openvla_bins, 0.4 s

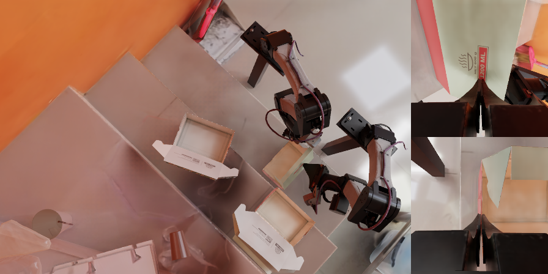R 371 19 1647, 49 66 57, -68 70 -22, 1. L 384 116 1572, -74 -17 65, -49 -53 -70, 0. Camera 1543, 0 -13 -99

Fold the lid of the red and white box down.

128 128 128 128 128 128 0 128 128 128 128 129 129 0
